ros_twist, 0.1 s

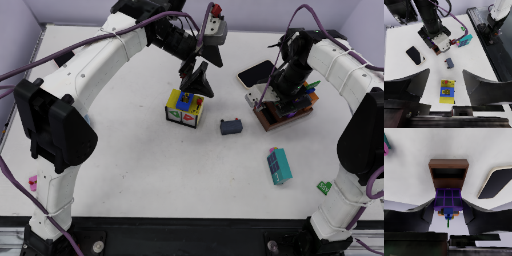R 398 -297 79, 0 -1 -100, 91 41 0, 72. L 374 -64 219, -23 -88 -43, -97 25 0, 95. Camera -2 8 698, 44 -3 -90, 0 -100 3

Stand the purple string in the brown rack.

right_twist: {linear: {x: 0.000, y: 0.000, z: 0.000}, angular: {x: 0.00, y: 0.00, z: 0.00}}
right_gripper: {position: 0.031}
left_twist: {linear: {x: 0.013, y: 0.065, z: -0.016}, angular: {x: 0.33, y: 0.45, z: 0.56}}
left_gripper: {position: 0.095}
